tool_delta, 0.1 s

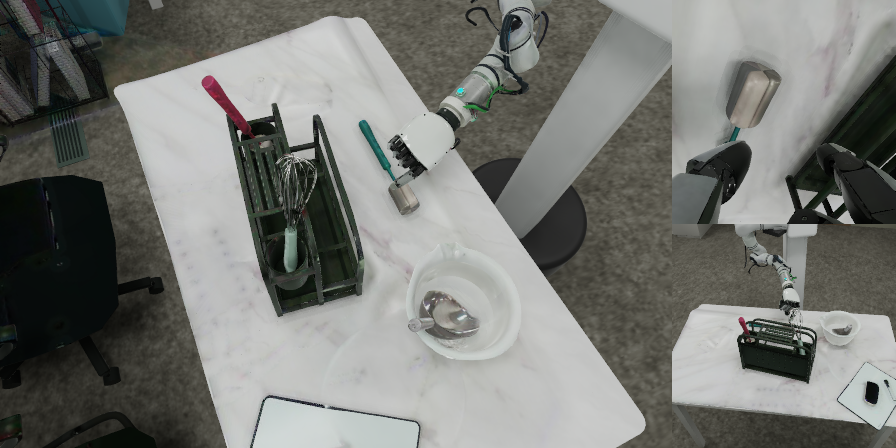R 142 814 526, -35 94 0, -66 -25 -71, 50, tips 23 51 166, 21 126 175, 2 86 100, -18 84 90, -36 85 87. Camera 941, 0 89 45, 100 0 0

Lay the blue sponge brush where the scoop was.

R447458531515514522506t500500500i500499500
